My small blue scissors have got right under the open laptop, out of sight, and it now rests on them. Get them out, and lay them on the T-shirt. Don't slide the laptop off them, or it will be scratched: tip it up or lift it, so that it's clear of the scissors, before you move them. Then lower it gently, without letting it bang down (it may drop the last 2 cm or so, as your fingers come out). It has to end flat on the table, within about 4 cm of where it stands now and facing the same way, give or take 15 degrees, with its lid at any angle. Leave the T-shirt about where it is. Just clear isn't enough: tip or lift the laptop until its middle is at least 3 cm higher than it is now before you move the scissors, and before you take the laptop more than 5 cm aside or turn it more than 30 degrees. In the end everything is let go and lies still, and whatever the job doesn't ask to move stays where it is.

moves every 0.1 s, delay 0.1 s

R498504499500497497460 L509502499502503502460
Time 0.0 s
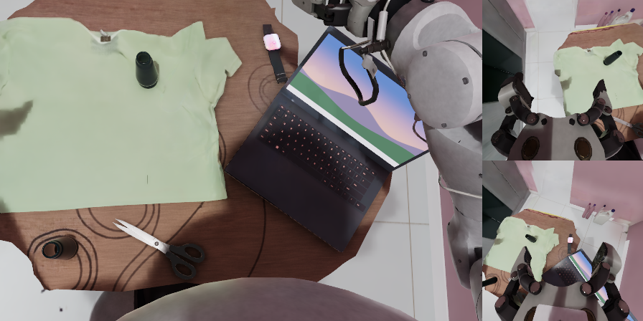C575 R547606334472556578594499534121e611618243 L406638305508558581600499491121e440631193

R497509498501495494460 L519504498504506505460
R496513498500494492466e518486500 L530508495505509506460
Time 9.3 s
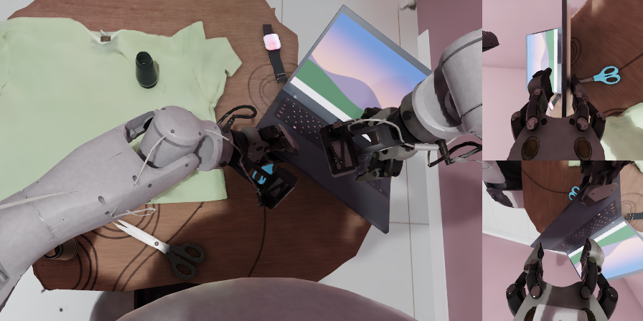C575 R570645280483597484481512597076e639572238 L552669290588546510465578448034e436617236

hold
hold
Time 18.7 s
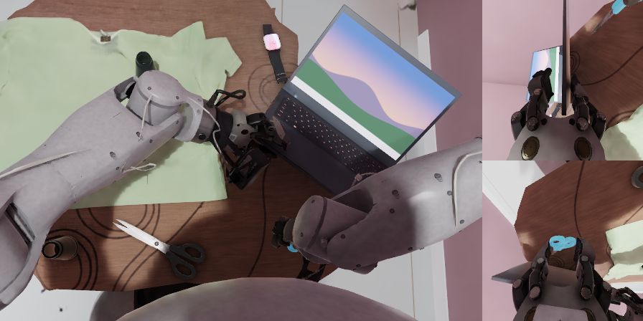C575 R556680244507599489408511538047e614576274 L548669291594532488466580450033e443612244

R510493477486510500490 L498511489507495499500
R509492480487510500490e513489491 L499515486508493499500
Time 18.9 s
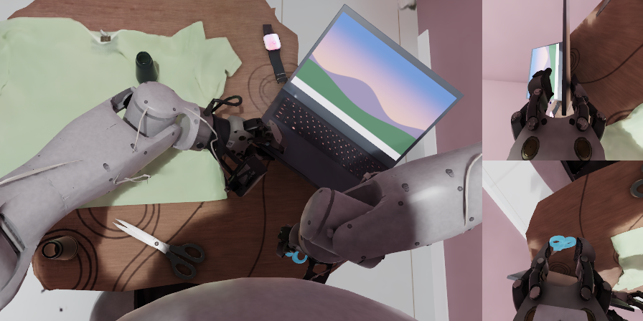C575 R558678239506597478411515543047e617574272 L547672289594533494468583453033e440614240

R508491481487510500490e511487492 L500517484510492499500
R506490487489511500490 L500521481510491500500
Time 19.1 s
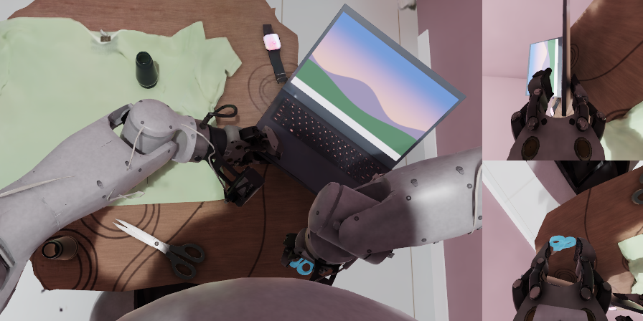C575 R559676234504595468414520547047e620572270 L546675288594533503472586458033e437617236

R505489490490512501490 L501521481510491501500
R503489496492511501490 L501522482512492503500
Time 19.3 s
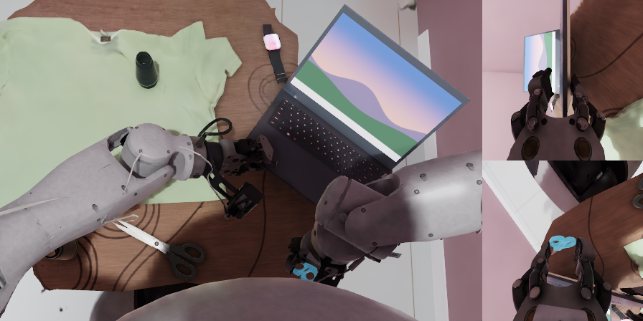C575 R560674231501592460417523552047e623570267 L545680286593534514473589463033e435620231

R502489499494511501490e512488488 L501523484514492505500
R498490504496511501490e507487492 L500524486512492506500
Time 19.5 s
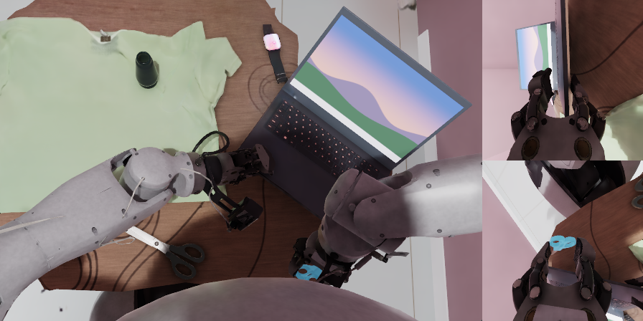C575 R560671230497589455421525556047e625568265 L544686284590536524471591471033e434622227

R496490509498510501490 L500524489510492506500
R493492516500508501490 L501523492508492505500
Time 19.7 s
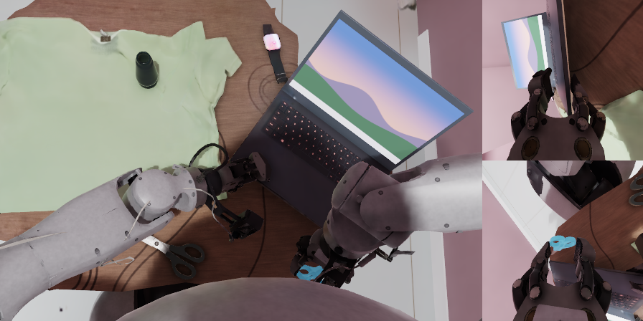C575 R559669231493588454425526561047e627566263 L543691283586539533468592476033e434623224

R491494520501506500490 L502523493506492504500
R487496529504505500490e488488515 L503520495504493503500
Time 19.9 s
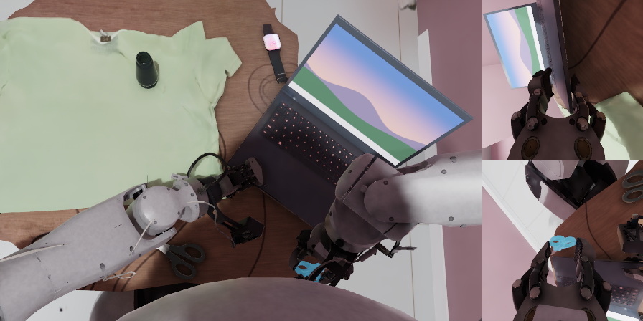C575 R557668234491588454428526564047e627565264 L542696283582540540466591478033e436625221

R483498535506503499490e482487521 L503517496503494502500
R491499524504501499490 L505507496502497500500
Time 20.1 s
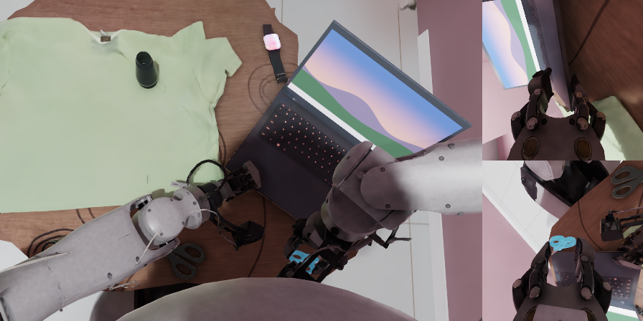C575 R554667240490590457430525567047e624563266 L542700282579541545465591478033e438626219

R489500523505500499490 L505504496
R484500528505500498490e478491521 L505503497501500500500
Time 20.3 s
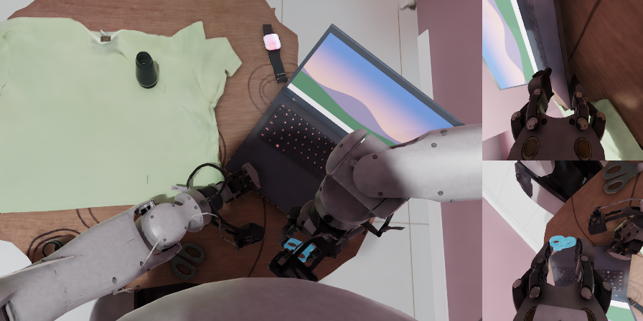C575 R553667243490590458431524568047e622562269 L542702282578541546465591478033e439626219

R483500530506500498490e476490521 L505503497
R483501531507499498490 L503501496
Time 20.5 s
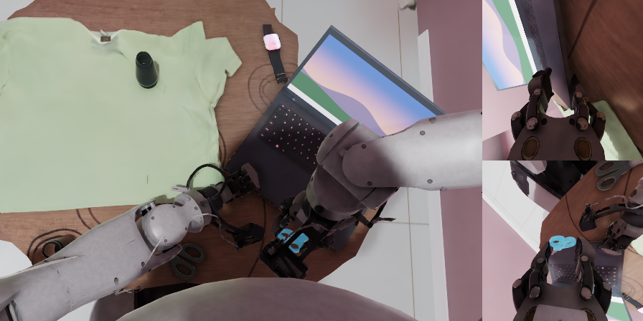C575 R549667249491592462431522569047e617560274 L542703282578541547464591479033e440627219

R481501532507499497490 L500499494
R479501534507499497490 L498499493
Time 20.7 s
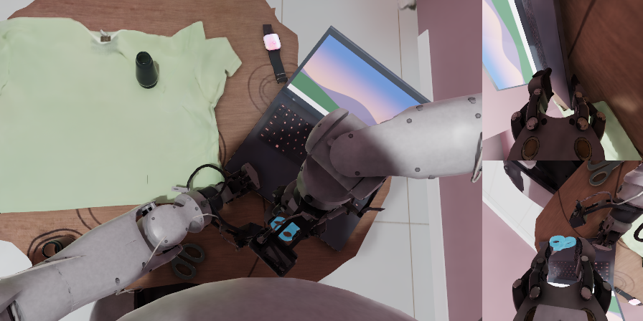C575 R545667255494594466432520570047e612559277 L541703282578541547465591479033e440627219

R478501532506498497490 L496500492
R477502531506499497490 L495500491
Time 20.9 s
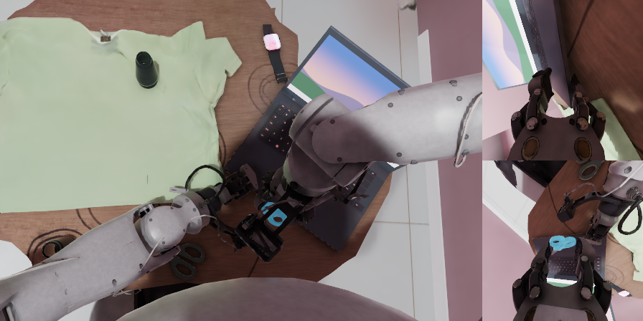C575 R542667260495595469432519570047e607558280 L540702282578541547465591479033e439627218

R476503532506499497490 L494501490
R485502520504499498490 L497501492
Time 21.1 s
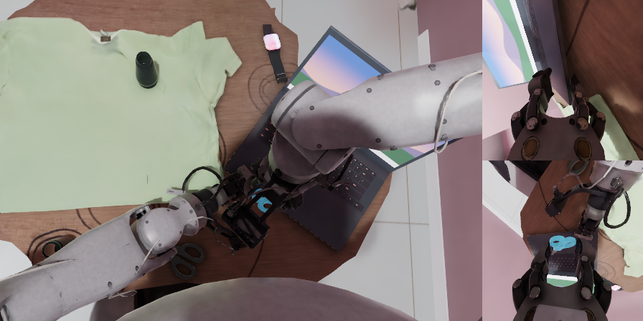C575 R538668266498596473432518571047e601558283 L539702281578541547465591479033e437626218

R484503520504499498490 L496500491
R480504524504499497490 L494498490e489497501
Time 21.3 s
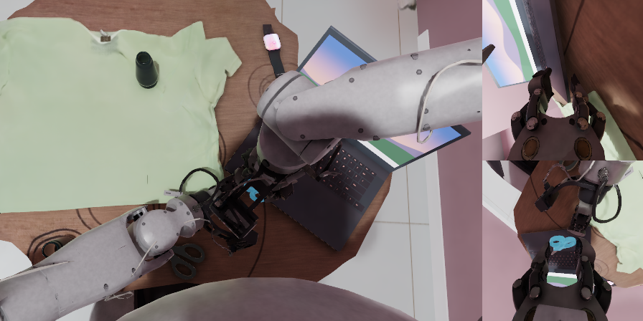C575 R535668270499597476431517571047e596557285 L538702280578541547465591479033e436626217

R476504531506499497490 L491499489e487496500
R484503520504499498490 L495499492
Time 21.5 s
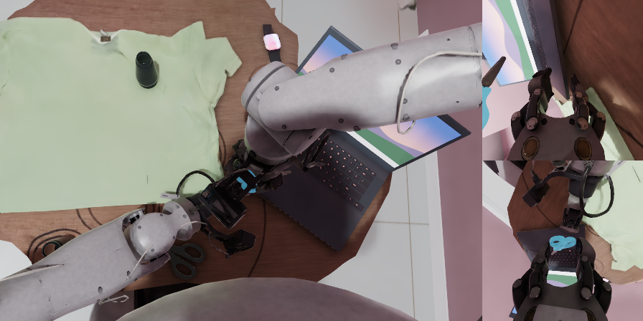C575 R531669275502598479432517571047e591557287 L536702279578541547465591479033e434626217

R484505519503499498490 L494494491
R480508524504499497490 L491488489
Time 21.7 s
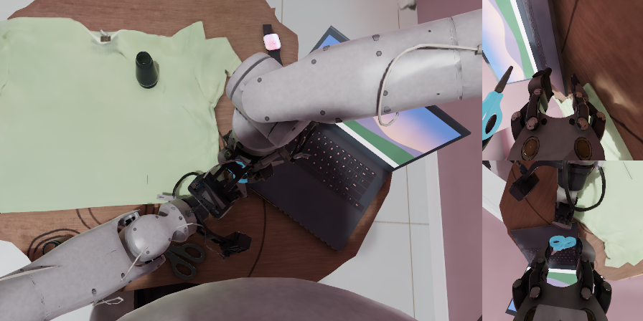C575 R528670279503598481431516571047e587558288 L534701278578541547465591479033e431625217

R475509529505499497490 L487487487
R475511526505499496490 L489484488
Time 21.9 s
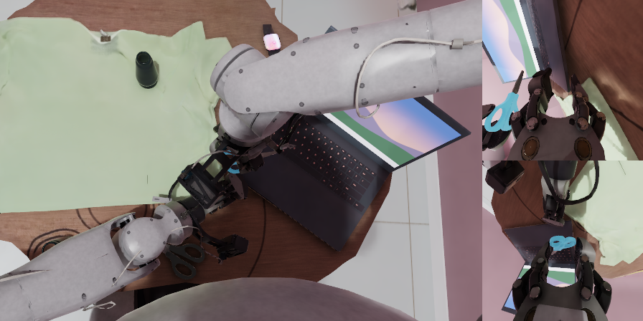C575 R524671284506599484431515571047e581559290 L532699276578541547465591479033e427624216

R475513526506499496490 L491481489
R476513523505498497490 L493480490
